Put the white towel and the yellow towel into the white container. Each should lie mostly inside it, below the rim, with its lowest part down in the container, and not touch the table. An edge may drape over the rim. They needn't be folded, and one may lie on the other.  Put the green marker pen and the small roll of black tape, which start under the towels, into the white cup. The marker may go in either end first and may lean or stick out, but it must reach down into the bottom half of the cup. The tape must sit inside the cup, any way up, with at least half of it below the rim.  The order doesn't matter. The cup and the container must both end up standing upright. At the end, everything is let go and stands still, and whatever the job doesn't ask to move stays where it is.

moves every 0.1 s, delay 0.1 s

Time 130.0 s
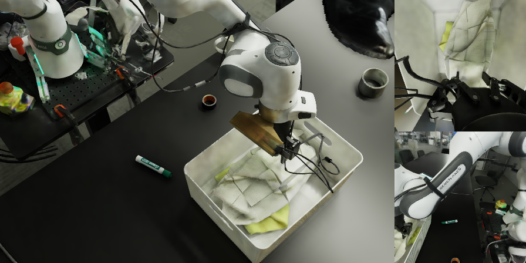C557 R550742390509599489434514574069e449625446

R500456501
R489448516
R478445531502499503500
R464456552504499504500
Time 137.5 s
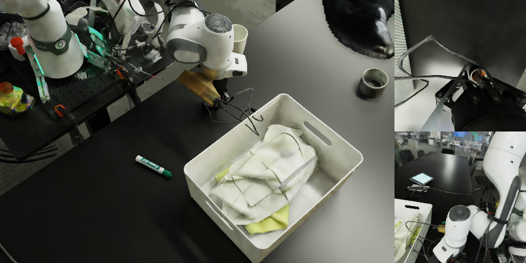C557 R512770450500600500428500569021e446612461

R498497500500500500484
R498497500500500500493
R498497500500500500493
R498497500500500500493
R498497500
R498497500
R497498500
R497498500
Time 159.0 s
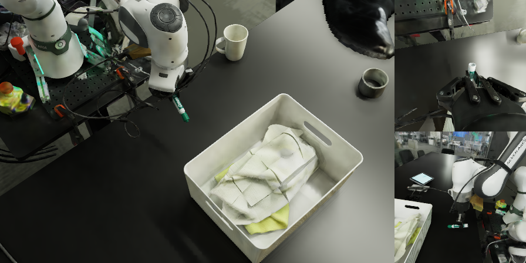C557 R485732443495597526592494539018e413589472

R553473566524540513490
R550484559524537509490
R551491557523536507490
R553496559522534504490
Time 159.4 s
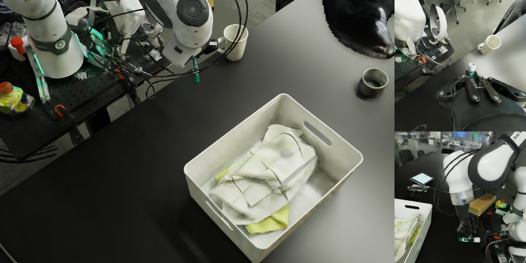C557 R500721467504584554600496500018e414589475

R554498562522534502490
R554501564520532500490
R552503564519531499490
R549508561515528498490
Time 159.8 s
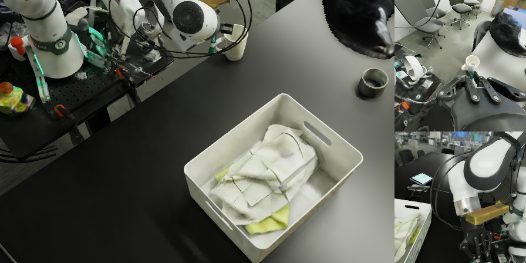C557 R514716487523568569596497471018e417590477

R547513559512526498490
R541518550508521498490
R536523542504517499490
R526528524501512500490
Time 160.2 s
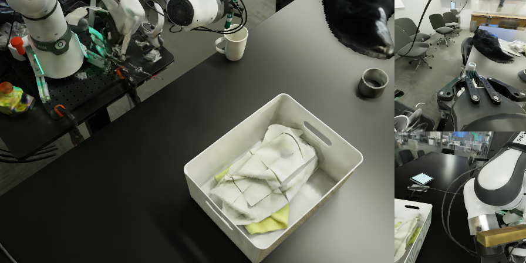C557 R528713511546552573585501447018e421591482

R521530511498509501490
R516528499496506502490
R512526492495504502490e519510502
R510523490494502502490e516508501
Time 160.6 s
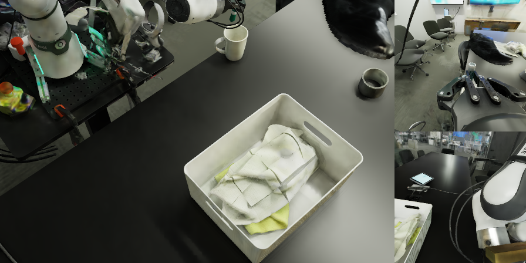C557 R531715516550549571581501442018e423593485

R508521490495502502490
R508521489495502503490
R507522489495502503490
R506520492496502502490
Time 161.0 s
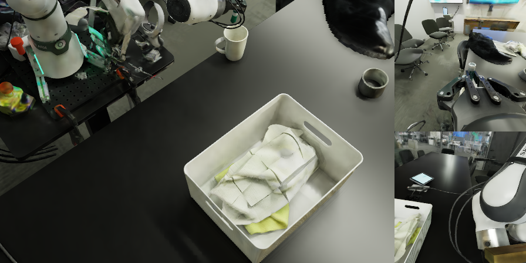C557 R532716515551550570581501441018e424593484

R504514495497501502490
R503508498
R502502499
R500498500
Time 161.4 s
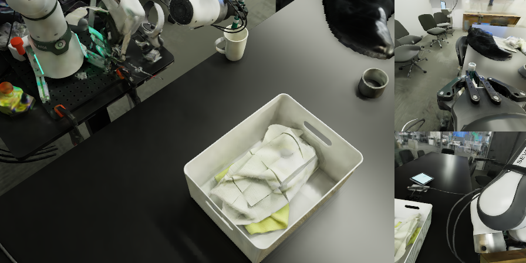C557 R533721513550554568580500440018e428595485

R499496500
R498496500
R498497500
R498497500
R498497500
R498497500
R498497500
R498497500
R497497500
R497498500
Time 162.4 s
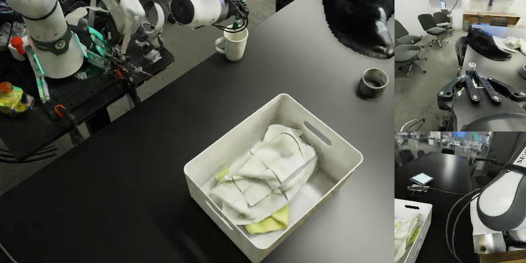C557 R534720513551553568580500440018e428595485

R497499500
R497500500
R497501500
hold
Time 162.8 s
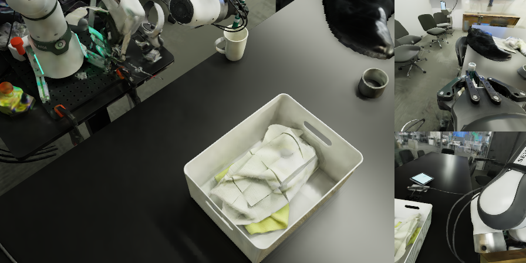C557 R533720513551553568580500440018e427595485

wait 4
R502506500
R503513500
R504525500
R505537500
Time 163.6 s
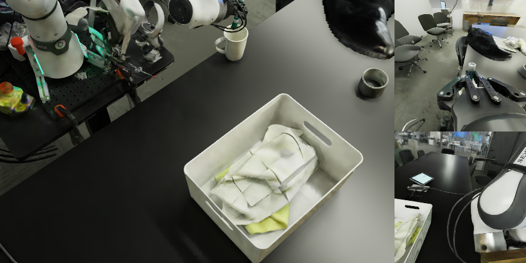C557 R533721513550554568580501440018e428595485

R505547500
R507551502
R510549503
R512545503501498497490
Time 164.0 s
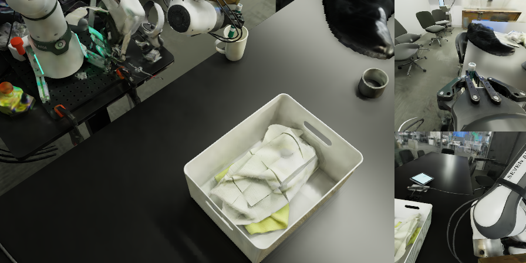C557 R531731513550555567579502439018e433598486

R512538503501498497490
R512532502501498497490
R511524502501499497490
R511518503501499496490
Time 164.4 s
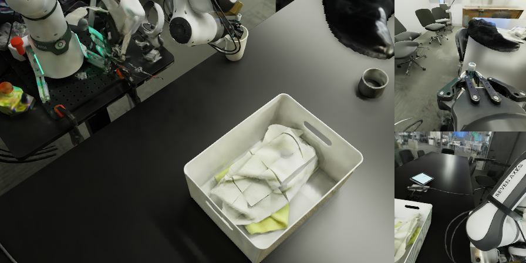C557 R531740513549555567579502439018e440603487

R510513503501499496518
R510510503501498496518
R509508503501498497518
R509507502501499497510
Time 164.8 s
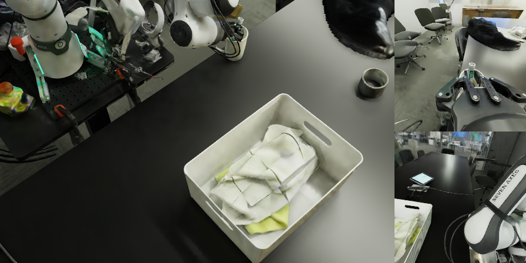C557 R532742513550555567579502439035e442605488

R508507502501499497500
R507508502501499497500
R506508502
R504507501
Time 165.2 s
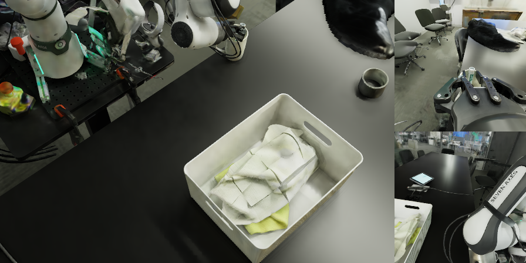C557 R533743513550554567580501440036e443606487

R503504501
R502501501
R501498501
R500497500
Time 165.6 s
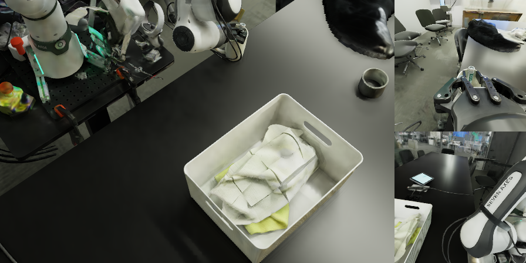C557 R534745514551553568580500440036e445608487

R499497500
R498498500
R498498500
R498498500
R498498500
R498498500
R498498500
R498498500
R498498500
R498498500
R498498500
R498499499
hold
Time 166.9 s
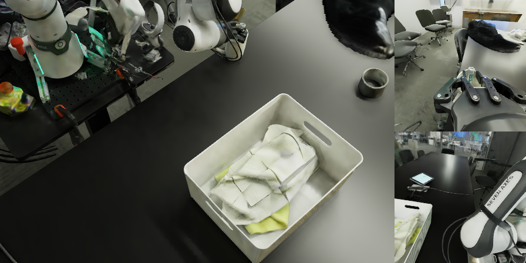C557 R534744514551553568580500440036e444608487

hold
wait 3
R498496496
R495491492
R488477484500500501508
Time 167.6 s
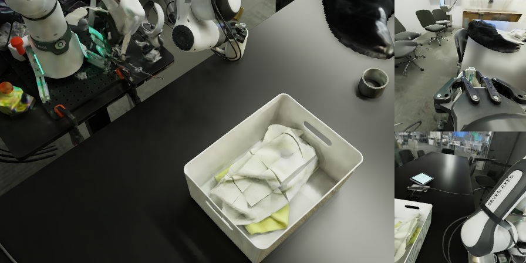C557 R534743513551553568580500440036e443606487

R482465476500499501508
R477452471500499501534
R474444468500499501528
R474445472501499501540
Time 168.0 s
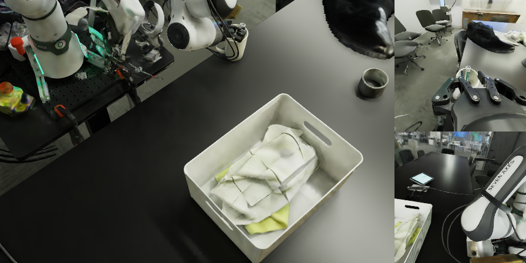C557 R530734505551553567580499440056e436600484

R475449477501499501532
R479462485501499501524
R483474490500499502515
R488486495500499502506
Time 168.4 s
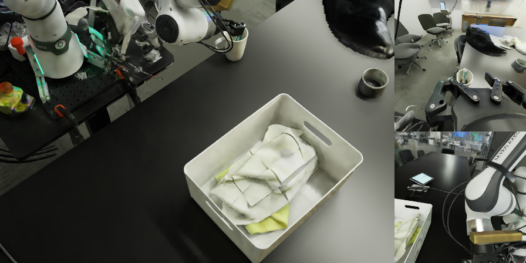C557 R525720499552552568580499440088e424593480

R493495498
R496500498
R498502498
R499502498
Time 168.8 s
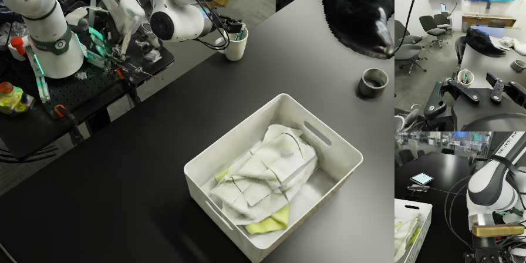C557 R523719499552551568580499440088e421592480

R499501498
R500501497
R501500498
R502499498
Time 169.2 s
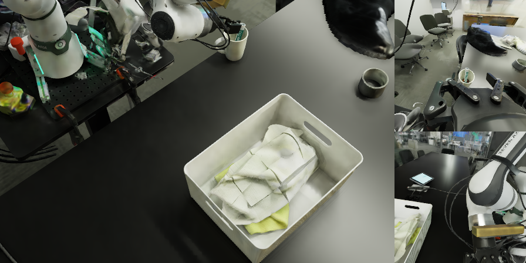C557 R522719499550553568580500440088e421592480

R503499499
R503499499
R502500499
hold
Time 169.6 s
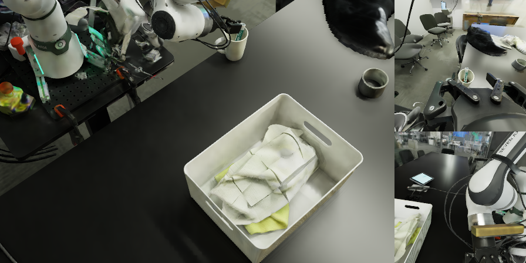C557 R523719499550553568580500440088e421592480

hold
hold
hold
hold
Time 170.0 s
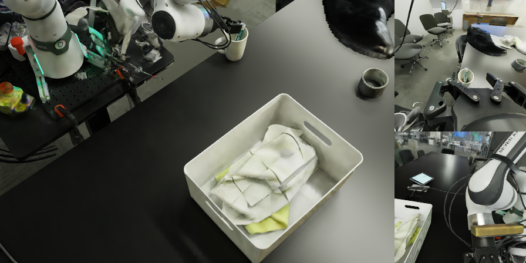C557 R523719499551553568580500440088e421592480

hold
hold
hold
hold
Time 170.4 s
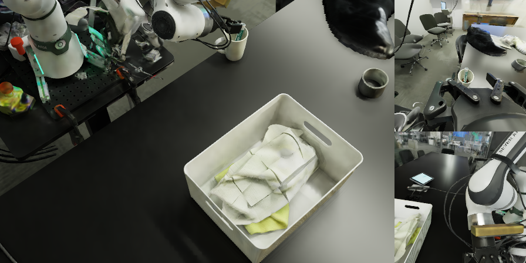C557 R523719499551553568580500440088e421592480

hold
hold
hold
hold
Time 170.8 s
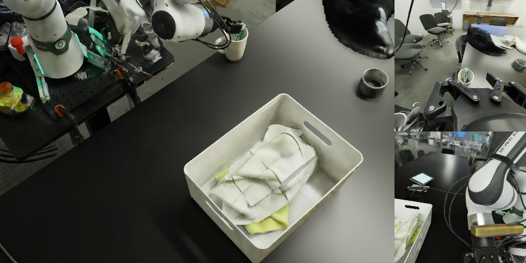C557 R523719499551553568580500440088e421592480

done
